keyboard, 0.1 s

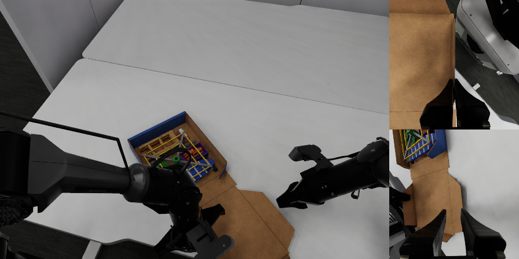R 211 611 245, -53 85 3, 79 48 39, 27. L 1 653 156, 12 98 -17, -84 1 -55, 3. Camera 689, 0 81 59, 100 0 0

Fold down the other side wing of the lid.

R> a1 f3 w1 q1 j1 L> x3
